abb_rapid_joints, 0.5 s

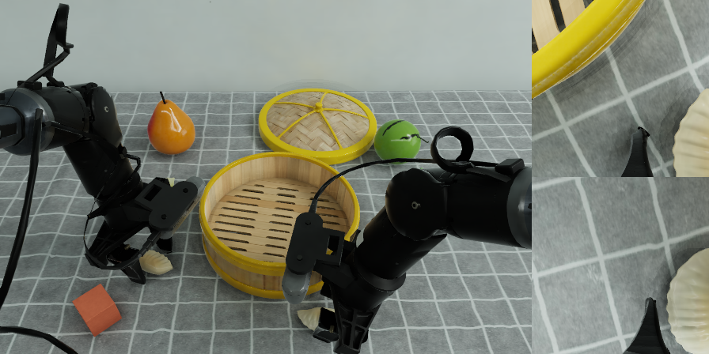R joints 34 111 -67 19 39 -56, 296 -35 23, 12 31 -94, 97 -25 4, 50. L joints -9 119 -87 -13 66 110, 381 191 20, -9 -16 -98, -92 39 2, 56. Camera 16 41 503, 73 -1 -68, 0 -100 0
T_ROB_R: MoveAbsJ [33.8,110.6,-67.4,19.3,38.8,-56.1], vmax, fine, tool0;
T_ROB_R: g_MoveTo 50.2;
T_ROB_L: MoveAbsJ [-8.9,119.2,-87.0,-13.3,65.6,109.6], vmax, fine, tool0;
T_ROB_L: g_MoveTo 56.3;

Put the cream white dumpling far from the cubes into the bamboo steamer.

T_ROB_R: MoveAbsJ [34.0,111.4,-66.7,20.4,37.9,-57.2], vmax, fine, tool0;
T_ROB_R: g_MoveTo 49.8;
T_ROB_L: g_MoveTo 55.9;
